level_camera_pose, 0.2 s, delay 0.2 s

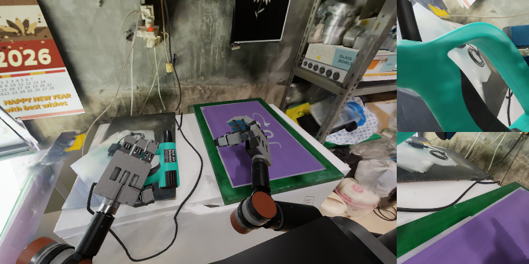R 106 420 508, -76 57 31, -56 -33 -76, 119, tips -101 -40 148, -149 -181 139, -120 -198 136, -92 -217 133. L -186 459 380, -36 73 57, -16 -65 74, 87, tips -103 28 148, -134 170 142, -91 162 142, -46 146 130. Base. Head -20 38. Camera 576, 1 61 80, 100 -1 0
R526605377424557531444467424119t500500500i500500500m500500500r500500500 L454615345464573557484435574087t500500500i500500500m500500500r500500500 B500500500 E500500

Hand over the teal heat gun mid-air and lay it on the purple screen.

R523604373419551529449465422120 L454613344457566562488428569026t496473498i513480502m514476494r521458454
